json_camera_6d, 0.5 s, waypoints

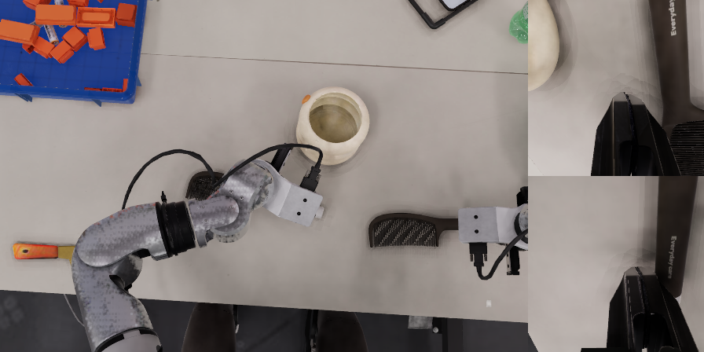R 358 94 815, 0 25 97, 5 -97 25, 0. L 12 2 824, 19 -7 98, -46 87 15, 0. Camera 835, 0 -20 -98
{"right": {"position": [0.358, 0.094, 0.815], "rotation": [-0.999, -0.053, 0.012, 0.055, -0.967, 0.247], "gripper": 0.000}, "left": {"position": [0.012, 0.002, 0.824], "rotation": [0.868, 0.479, -0.129, -0.460, 0.874, 0.154], "gripper": 0.000}}

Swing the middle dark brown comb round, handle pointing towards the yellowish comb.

{"right": {"position": [0.358, 0.094, 0.815], "rotation": [-0.999, -0.050, 0.004, 0.050, -0.968, 0.247], "gripper": 0.000}, "left": {"position": [0.001, 0.041, 0.826], "rotation": [0.891, 0.441, -0.107, -0.447, 0.894, -0.032], "gripper": 0.000}}
